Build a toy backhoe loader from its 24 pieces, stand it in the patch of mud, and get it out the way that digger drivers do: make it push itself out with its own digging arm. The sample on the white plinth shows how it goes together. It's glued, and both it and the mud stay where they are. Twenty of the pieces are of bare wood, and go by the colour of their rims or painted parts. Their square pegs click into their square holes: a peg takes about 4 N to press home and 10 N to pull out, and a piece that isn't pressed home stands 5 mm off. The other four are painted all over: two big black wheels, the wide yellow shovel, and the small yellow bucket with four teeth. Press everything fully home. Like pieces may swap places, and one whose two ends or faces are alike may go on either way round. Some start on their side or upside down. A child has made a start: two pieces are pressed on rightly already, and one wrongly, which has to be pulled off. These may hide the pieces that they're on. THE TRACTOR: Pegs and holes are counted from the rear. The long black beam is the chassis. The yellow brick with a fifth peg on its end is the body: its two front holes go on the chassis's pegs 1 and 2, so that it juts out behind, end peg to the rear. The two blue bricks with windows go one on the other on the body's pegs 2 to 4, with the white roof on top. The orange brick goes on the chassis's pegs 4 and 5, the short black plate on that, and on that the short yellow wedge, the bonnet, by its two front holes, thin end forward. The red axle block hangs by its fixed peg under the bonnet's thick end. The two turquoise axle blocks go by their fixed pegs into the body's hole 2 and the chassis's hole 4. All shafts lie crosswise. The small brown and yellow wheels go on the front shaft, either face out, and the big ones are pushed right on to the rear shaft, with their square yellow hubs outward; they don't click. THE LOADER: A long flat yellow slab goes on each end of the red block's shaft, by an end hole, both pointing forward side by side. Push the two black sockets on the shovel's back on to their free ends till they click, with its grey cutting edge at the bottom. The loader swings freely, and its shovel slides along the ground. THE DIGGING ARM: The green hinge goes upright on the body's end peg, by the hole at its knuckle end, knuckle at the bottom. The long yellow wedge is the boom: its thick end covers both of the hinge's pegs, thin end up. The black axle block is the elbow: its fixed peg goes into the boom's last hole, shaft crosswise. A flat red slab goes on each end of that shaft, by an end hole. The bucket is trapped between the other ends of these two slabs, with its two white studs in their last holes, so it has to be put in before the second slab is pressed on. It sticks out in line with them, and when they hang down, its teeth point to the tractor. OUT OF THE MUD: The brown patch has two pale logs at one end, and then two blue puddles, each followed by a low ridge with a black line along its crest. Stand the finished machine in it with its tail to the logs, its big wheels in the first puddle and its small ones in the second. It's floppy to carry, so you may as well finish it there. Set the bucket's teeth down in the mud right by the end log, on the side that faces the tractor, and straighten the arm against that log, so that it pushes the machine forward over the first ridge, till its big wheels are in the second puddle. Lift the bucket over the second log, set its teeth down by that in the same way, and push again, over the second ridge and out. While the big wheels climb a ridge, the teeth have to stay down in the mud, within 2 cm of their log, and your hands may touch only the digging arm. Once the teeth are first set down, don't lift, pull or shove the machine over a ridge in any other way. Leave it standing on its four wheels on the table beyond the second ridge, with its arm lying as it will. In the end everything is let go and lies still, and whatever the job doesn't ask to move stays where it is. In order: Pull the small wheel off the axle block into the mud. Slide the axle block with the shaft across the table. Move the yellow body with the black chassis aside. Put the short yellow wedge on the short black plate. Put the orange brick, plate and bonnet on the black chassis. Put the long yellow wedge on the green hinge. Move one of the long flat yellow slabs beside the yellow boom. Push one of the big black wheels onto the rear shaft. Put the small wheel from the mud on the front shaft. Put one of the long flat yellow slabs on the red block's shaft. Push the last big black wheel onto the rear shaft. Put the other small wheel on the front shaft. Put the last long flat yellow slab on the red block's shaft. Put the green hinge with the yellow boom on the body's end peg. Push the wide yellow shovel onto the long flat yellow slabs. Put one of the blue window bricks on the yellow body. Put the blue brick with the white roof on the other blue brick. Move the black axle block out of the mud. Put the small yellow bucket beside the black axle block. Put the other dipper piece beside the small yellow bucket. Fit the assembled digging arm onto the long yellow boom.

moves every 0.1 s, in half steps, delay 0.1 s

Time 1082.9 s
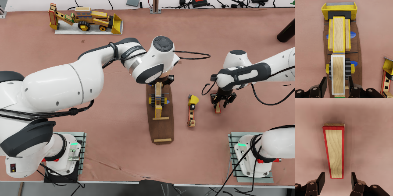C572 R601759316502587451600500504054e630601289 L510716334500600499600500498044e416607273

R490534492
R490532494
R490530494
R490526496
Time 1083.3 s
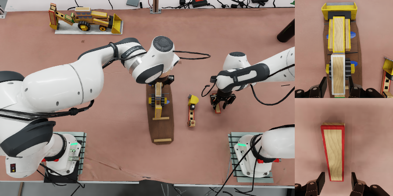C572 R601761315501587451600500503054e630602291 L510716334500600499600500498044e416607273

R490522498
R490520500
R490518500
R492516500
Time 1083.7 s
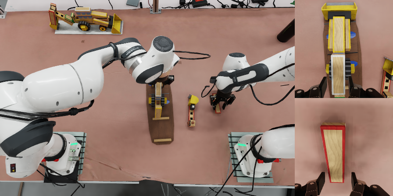C572 R601762315501587451600501503054e630603292 L510716334500600499600500498044e416607273

R494512500
R498508504
R500502508
R504500510
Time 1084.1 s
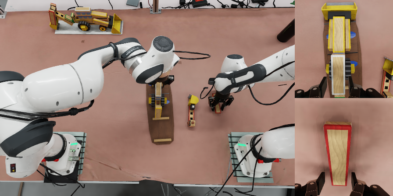C572 R599764314501587450600501504054e630604294 L510716334500600499600500498044e416607273

R504498506
R506498502
R504498498
R504498498
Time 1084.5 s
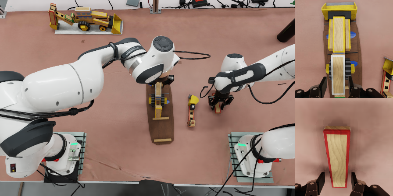C572 R599764315501587451600501503054e630604295 L510716334500600499600500498044e416607273

R502498498
R502498498
R502498498
R502498498
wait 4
R502496500
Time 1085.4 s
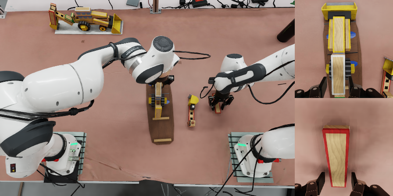C572 R600764314502587450600500504054e630604295 L510716334500600499600500498044e416607273

R502496500
R502496500500500500460
R502496502500500500460
R502496502500500500460
R500496502500500500464
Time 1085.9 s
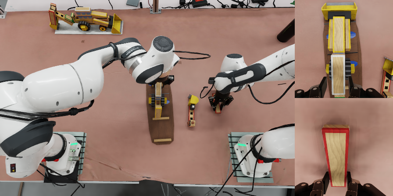C572 R600764314502587450600500504034e630604295 L510716334500600499600500498044e416607273

R500496502500500500469
R500496500500500500469
R502498500500500500469
hold
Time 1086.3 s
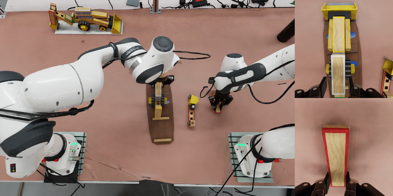C572 R600764315502586450600500504031e630604294 L510716334500600499600500498044e416607273

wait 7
R500482500
R498464500
R482438500502502500490
R462416498504504500490
R426398491504508500490
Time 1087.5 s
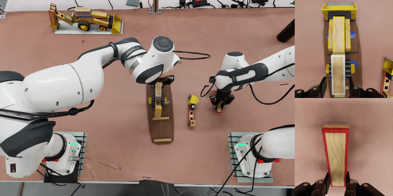C572 R601761314503586449600499504031e630603292 L510716334500600499600500498044e416607273

R396388485506512498490
R386402479506514498490
R386422475506512500490
R394440471504512502490
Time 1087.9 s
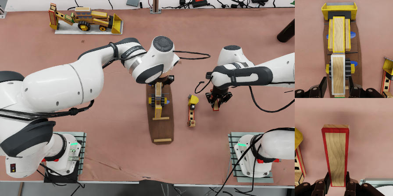C572 R589744314504587451600496501031e628598276 L510716334500600499600500498044e416607273

R418462477500510504490
R416472473498512506490
R408478467496512508490
R396478461496512508490
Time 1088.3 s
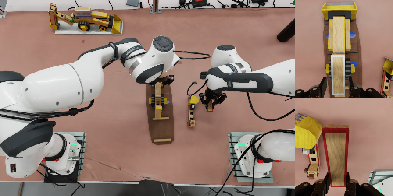C572 R579738310504588453600495497031e627597269 L510716334500600499600500498044e416607273

R410482465496510508490
R406490459496510508490
R408496457496510508490
R408502457496510508490
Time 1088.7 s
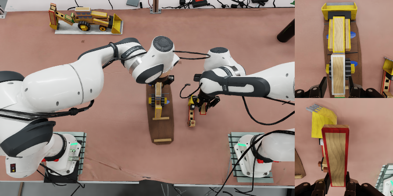C572 R569736306502588453600495495031e626597268 L510716334500600499600500498044e416607273

R422504467496510508490
R426510471496510510490
R432516475494510510490
R434518477494510510490
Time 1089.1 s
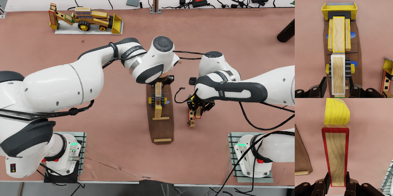C572 R562735301501588453600496493031e625597267 L510716334500600499600500498044e416607273

R436520477494508508490
R442518481494508508490
R446518485494508508490
R450520488494508508490
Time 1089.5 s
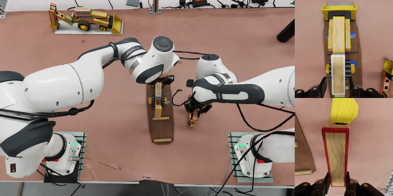C572 R558736298499588453600496492031e624597268 L510716334500600499600500498044e416607273

R450522488494508508490
R452520488494508508490
R454522488494508508490
R458522490494508508490
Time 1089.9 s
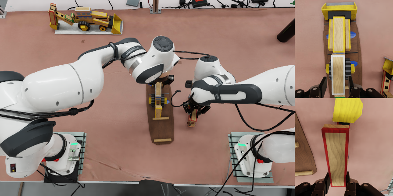C572 R557738298499588453600497492031e623598270 L510716334500600499600500498044e416607273

R460520492494508508490
R462516492494506508490
R462512492494506508490
R462510492496506508490
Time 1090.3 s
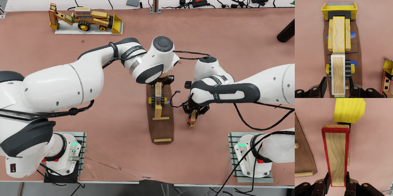C572 R556740297499588452600497491031e623598272 L510716334500600499600500498044e416607273

R462508494496506508490
R462508494496506508490
R470508494496504506490
R478506494496504504490
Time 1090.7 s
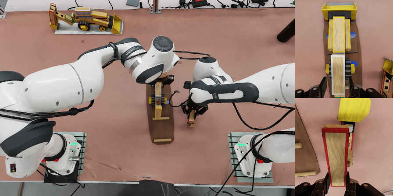C572 R553740297496588452599499490031e622598273 L510716334500600499600500498044e416607273

R488504498
R496502500
hold
R504498502
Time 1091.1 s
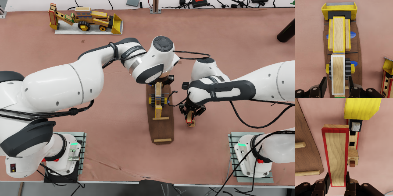C572 R551741296494587450599500488031e622599276 L510716334500600499600500498044e416607273

R504496502
R504496502
R504496502
R504496502
R504496502
R504496502
R504496502
R504496502
R504498502
R506498500
R506500498
R506500498
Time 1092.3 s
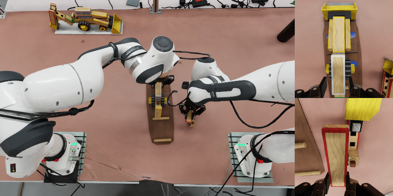C572 R551741297494587451599500488031e622599275 L510716334500600499600500498044e416607273

R506502498
R506502496
R506502496
R504500498
hold
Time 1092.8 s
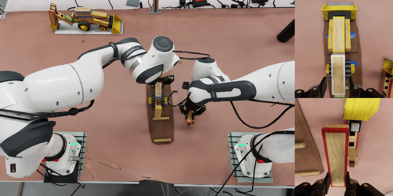C572 R551741296494587451599500488031e622599275 L510716334500600499600500498044e416607273

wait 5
R506504496
R512508492
R524516486
R530522484502498502490
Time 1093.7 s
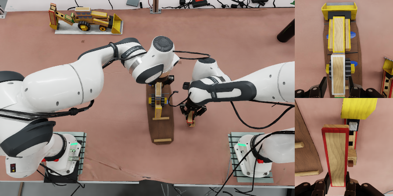C572 R552741296495587450599499488031e622599275 L510716334500600499600500498044e416607273

R530524486504496504490
R528524492506496504490
R522522494506498504490
R514518498506498504490
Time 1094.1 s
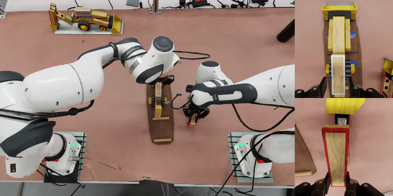C572 R557744293495586450599499488031e622598273 L510716334500600499600500498044e416607273

R508516502506498504490
R504516502504496504490
R500516504504496504490
R498514504
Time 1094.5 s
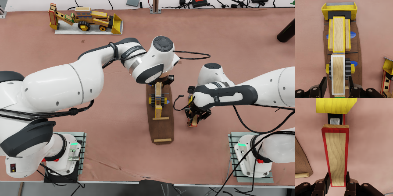C572 R559746292494587450599499487031e622598273 L510716334500600499600500498044e416607273

R496514506
R496512508
R494512508
R496512510
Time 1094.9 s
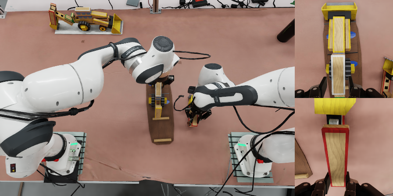C572 R559746292494587451599499487031e622598273 L510716334500600499600500498044e416607273

R496512512
R496512512
R496514512
R496514512
R494514512
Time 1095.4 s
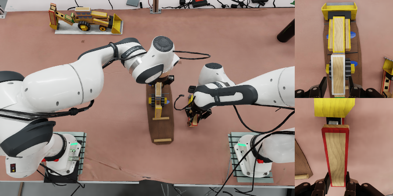C572 R559746293494587451599500487031e623598273 L510716334500600499600500498044e416607273

R494514510
R494514508
R494514508
R494514508
R494514506
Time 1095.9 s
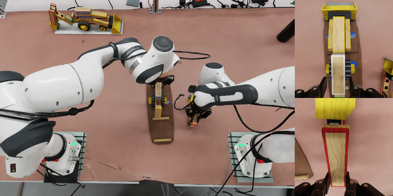C572 R559746294493587452599501487031e623598273 L510716334500600499600500498044e416607273

R496512504
R498508502
R498504502
R498500504
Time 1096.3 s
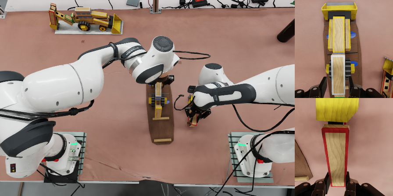C572 R559748294493587452599501488031e622599275 L510716334500600499600500498044e416607273

R498498504
R500496502
hold
hold
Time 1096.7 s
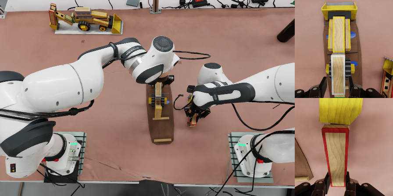C572 R559748294493587451599501489031e622599276 L510716334500600499600500498044e416607273

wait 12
R500496502502504498490
R498494502502506498490
R496492502500506498490
R496490502500506498490
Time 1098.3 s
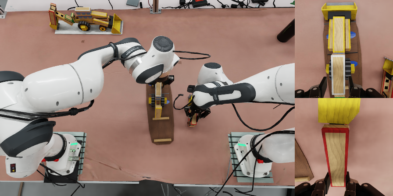C572 R559748295493587452599500487031e622599276 L510716334500600499600500498044e416607273

R496494500
R494498500
R494502500
R494504498
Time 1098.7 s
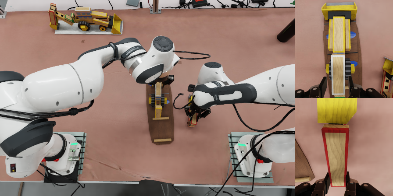C572 R559747295494588452599499486031e622599275 L510716334500600499600500498044e416607273

R494506498
R494506498
R494506498
R494506498
R494506498
R494506498
R494506498
R494506498
R494506498
R494506498
R494506500
R496504500
R496502500
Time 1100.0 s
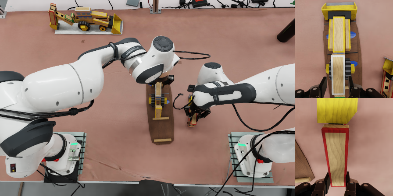C572 R558748295493587452599499485031e622599275 L510716334500600499600500498044e416607273

hold
R496498502
R496498502
R496498502
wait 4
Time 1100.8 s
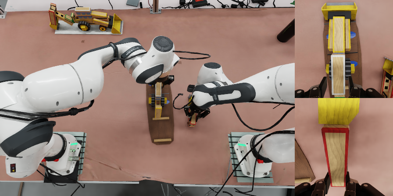C572 R558748295493587452599500485031e622599276 L510716334500600499600500498044e416607273

hold
R502500498
R502500496
R502500496
R502502496
R502502496
R502504496
R502504498
R502504498
R502504498
R502506500
R502506500
R502506500
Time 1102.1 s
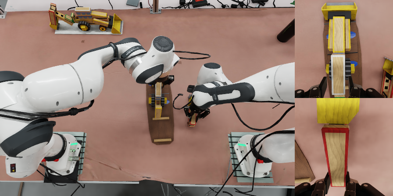C572 R558748295493587451599500485031e622599277 L510716334500600499600500498044e416607273

R502506500
R502506500
R502508500
R502508500
R502510500
R502510500
R502510500
R502510500
R502510500
R502510500
R502510500
R502510500
R502510500
R502510500
R502504500
R502496500
R494478502
R486458504500498500490
R478454506
R476454506500496500490
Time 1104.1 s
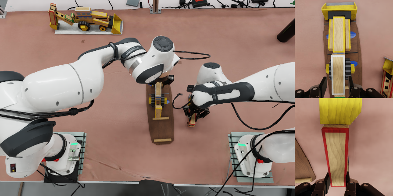C572 R557748295492587451599500485031e622599277 L510716334500600499600500498044e416607273

R482460506
R488466502500494498490
R494472502
R494474502500496496490
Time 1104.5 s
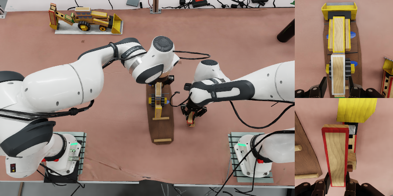C572 R553744296491586450599502486031e622599277 L510716334500600499600500498044e416607273

R494474502502494496490
R496478502502494494490
R502480502502496494490
R506484502502496494490
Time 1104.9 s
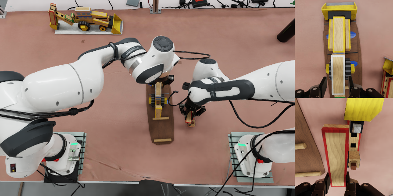C572 R550743296491586450599503487031e621599277 L510716334500600499600500498044e416607273

R510486502500496494490
R512486502500496494490
R512486502502496494490
R510488504502496494490
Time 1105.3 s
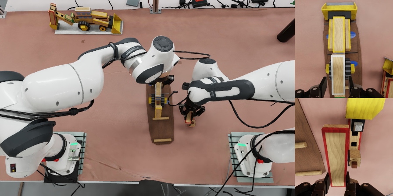C572 R550742296492586450599502487031e621599276 L510716334500600499600500498044e416607273

R510490504
R508492504
R506496504
R506498502
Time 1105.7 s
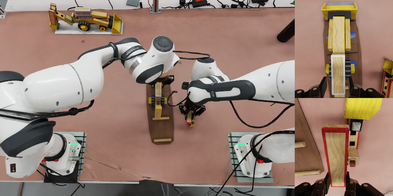C572 R551741296494586450599500489031e622599276 L510716334500600499600500498044e416607273

R504500500
R504502500
R504504498
R504504498
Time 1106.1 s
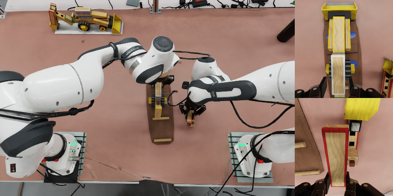C572 R551740297494587450599500489031e622599275 L510716334500600499600500498044e416607273

R502504498
R502502498
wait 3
R504506496
R510510494
R522518488502500502490
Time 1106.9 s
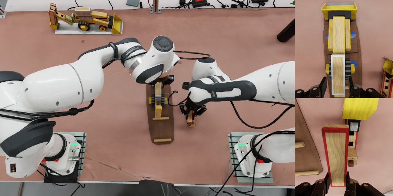C572 R552741296495587450599499489031e622599275 L510716334500600499600500498044e416607273

R528522486
R528522486504500504490
R524520488504500506490
R516518490504500506490
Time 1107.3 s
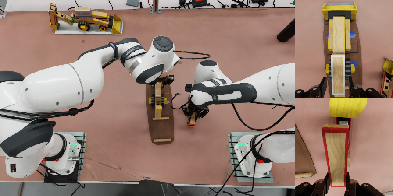C572 R557744294497587450599497489031e622599275 L510716334500600499600500498044e416607273

R506512492504502508490
R498510494502502508490
R494510494502502508490
R490508496502502508490
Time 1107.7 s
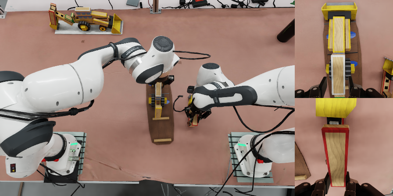C572 R560746293497587452599497489031e622598274 L510716334500600499600500498044e416607273

R488508496500502508490
R488506498500502508490
R486504500500502508490
R486504502500502508490
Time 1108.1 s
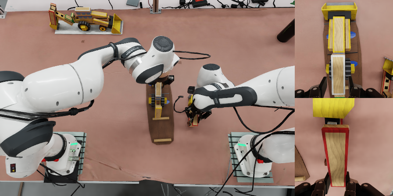C572 R560747293498588452599497489031e622598274 L510716334500600499600500498044e416607273

R486504504498502508490
R488506504498502508490
R488506506498502508490
R486506506498502508490
R486506506498500508490
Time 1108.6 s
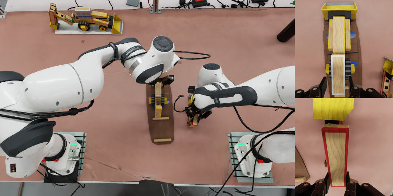C572 R560747294497588453599497489031e622598274 L510716334500600499600500498044e416607273

R486506504498500508490
R486506504498500508490
R486506504498500508490
R486506504498502508490
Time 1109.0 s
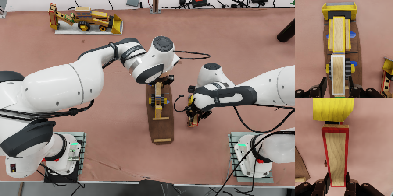C572 R561747294497588453599498489031e622598274 L510716334500600499600500498044e416607273

R486506502498502506490
R488506498496502504490
R492506498
R494504498
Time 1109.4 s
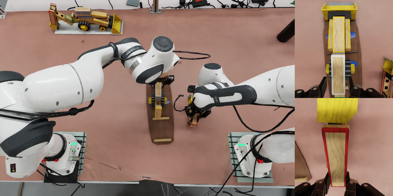C572 R560748295495588453599500489031e622599274 L510716334500600499600500498044e416607273

R494500500
R494498502
R494496502
R496496500
